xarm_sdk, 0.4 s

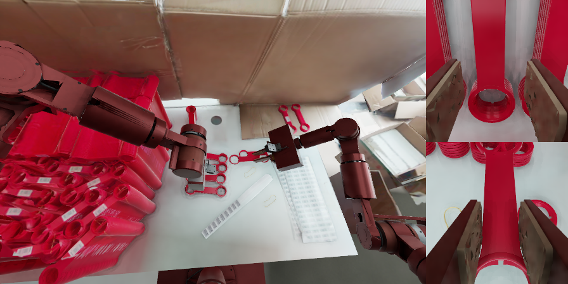R 451 -168 61, -5 77 -63, 100 7 1, 19. L 384 41 56, 0 0 -100, -100 5 0, 33. Base. Head 0 62. Camera 179 -1 688, 47 -1 -88, 0 -100 1
right.set_servo_cartesian([451.5, -168.3, 61.3, 179.5, -50.9, 94.6])
right.set_gripper_position(220)
left.set_servo_cartesian([383.8, 40.9, 56.2, 179.8, 0.2, -92.6])
left.set_gripper_position(379)
base.move(0.0, 0.0, 0.0)
head.move(0.0, 62.0)

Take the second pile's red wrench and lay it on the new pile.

right.set_servo_cartesian([460.1, -216.2, 42.5, 179.3, -51.0, 96.4])
right.set_gripper_position(0)
left.set_servo_cartesian([384.3, 40.4, 54.7, 179.8, 0.2, -92.6])
left.set_gripper_position(380)
base.move(-0.1, 0.0, 0.0)
